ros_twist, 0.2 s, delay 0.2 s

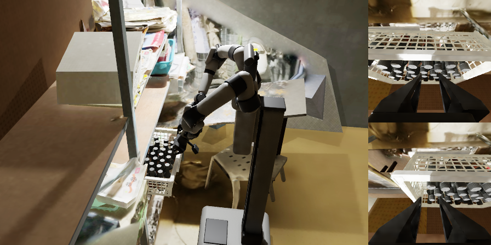R 352 -163 -146, 48 -2 -88, 1 100 -1, 39. L 354 25 -153, 50 1 -86, -2 100 0, 38. Camera 84 1512 1082, 12 -82 -56, -99 -14 0

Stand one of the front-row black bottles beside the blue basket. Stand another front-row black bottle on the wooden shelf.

right_twist: {linear: {x: 0.001, y: -0.005, z: -0.002}, angular: {x: 0.00, y: 0.00, z: 0.00}}
right_gripper: {position: 0.039}
left_twist: {linear: {x: -0.003, y: 0.000, z: 0.001}, angular: {x: -0.01, y: 0.00, z: -0.01}}
left_gripper: {position: 0.039}
